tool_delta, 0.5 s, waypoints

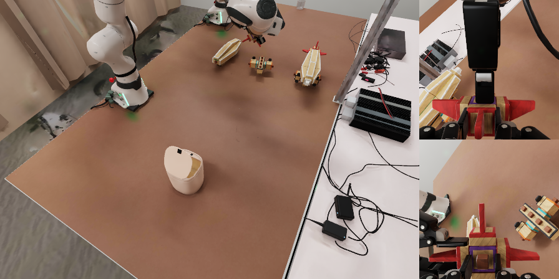R 197 554 1085, 7 64 77, 48 65 -59, 30. L 186 549 1124, 47 63 -62, -88 40 -26, 31. Camera 848, -3 78 62, 100 3 0

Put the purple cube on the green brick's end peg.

R503500497501500501497 L500500499499500500469
